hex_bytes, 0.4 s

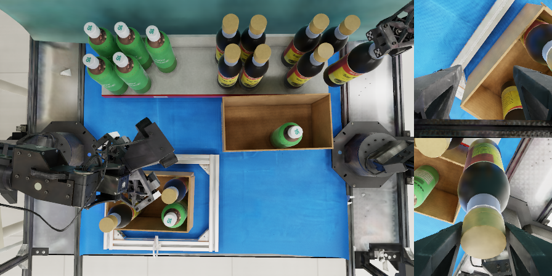R 329 489 204, 0 100 1, 92 0 40, 35. L -150 576 -25, 16 98 12, 58 1 -81, 46. Camera 870, -2 100 6, 100 2 0

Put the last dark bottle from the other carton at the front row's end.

87A8478AC7F88127F4FFF73CA338247CC89983B3AC
